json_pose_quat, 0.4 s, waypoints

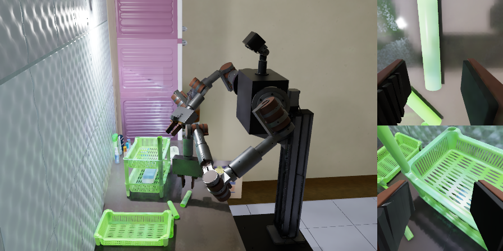R 430 75 303, 67 40 -62, 46 -88 -8, 45. L 362 245 88, 0 0 -100, -93 37 0, 37. Camera 528 1773 958, -10 -93 -34, -99 11 0
{"right": {"position": [0.430, 0.075, 0.303], "rotation": [0.136, -0.879, -0.199, -0.412], "gripper": 0.045}, "left": {"position": [0.362, 0.245, 0.088], "rotation": [0.000, -0.562, 0.827, -0.001], "gripper": 0.037}}

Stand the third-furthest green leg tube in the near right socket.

{"right": {"position": [0.425, 0.032, 0.298], "rotation": [0.134, -0.899, -0.173, -0.380]}, "left": {"position": [0.360, 0.205, 0.077], "rotation": [0.000, -0.561, 0.828, -0.003]}}
